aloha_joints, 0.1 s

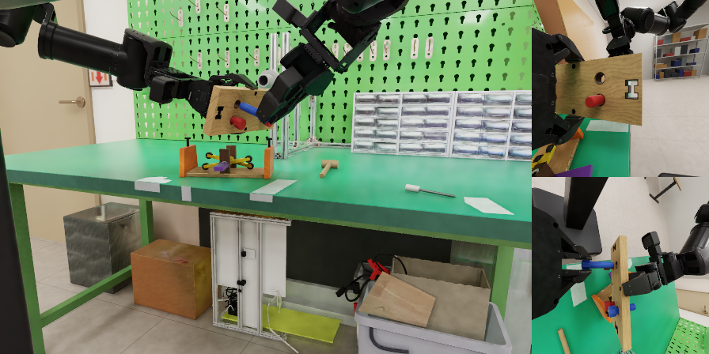R joints -26 -65 46 -121 -36 35 48, 368 -141 156, 2 71 -70, 99 -12 -9, 21. L joints -51 35 -78 -82 -46 -35 2, 435 -70 161, 9 -94 -33, 6 34 -94, 96. Camera -280 -426 172, 90 40 -19, 41 -91 0
[-0.895, 0.619, -1.359, -1.435, -0.798, -0.613, 0.029, 0.89, -0.458, -1.138, 0.797, -2.106, -0.623, 0.607, 0.830, 0.20]

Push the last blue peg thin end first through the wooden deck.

[-0.895, 0.619, -1.359, -1.435, -0.798, -0.613, 0.029, 0.50, -0.472, -1.124, 0.802, -2.115, -0.618, 0.627, 0.831, 0.00]
